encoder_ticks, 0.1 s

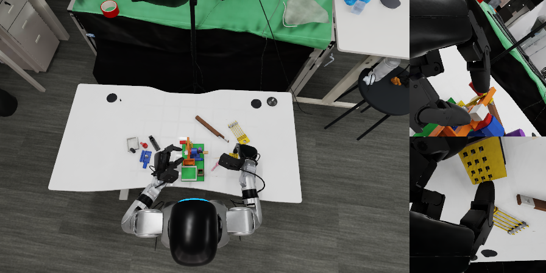R joints -1 -23 4 -5 -53 19 23, 283 -182 45, -2 25 -97, 100 1 -2, 44, tips 2 58 135, 0 112 130, -42 45 65. L joints 0 33 -34 1 3 -6 38, 285 74 116, 41 -78 -48, -87 -17 -47, 28, tips 14 -66 127, 12 -102 132, -36 -43 61. Camera -3 -33 1091, 36 0 -93, -2 -100 0
2039,1784,2098,1996,1442,2259,2313,44,2,58,135,0,112,130,-42,45,65,2047,2419,1656,2054,2078,1974,2478,28,14,-66,127,12,-102,132,-36,-43,61

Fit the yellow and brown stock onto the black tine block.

2039,1791,2103,2021,1445,2245,2289,0,2,58,135,0,113,130,-42,45,65,2047,2419,1656,2054,2078,1974,2478,34,14,-67,126,13,-101,131,-36,-43,60
